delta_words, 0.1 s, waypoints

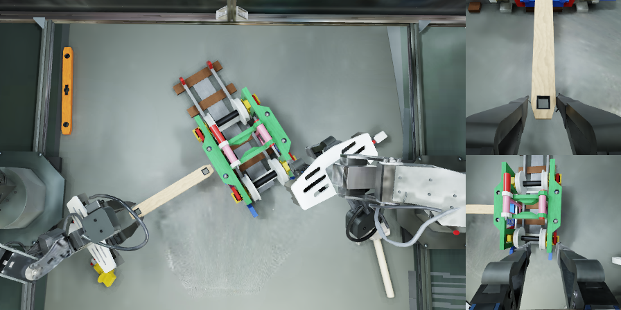R 124 641 75, -30 93 21, 83 14 55, 33. L -197 774 -25, 61 71 37, 52 0 -85, 25. Camera 845, 1 99 13, 100 -1 0

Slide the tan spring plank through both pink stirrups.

R right 0 tipaway 0 open 1 L right 19 up 1 away 9 tipaway 0 close 25
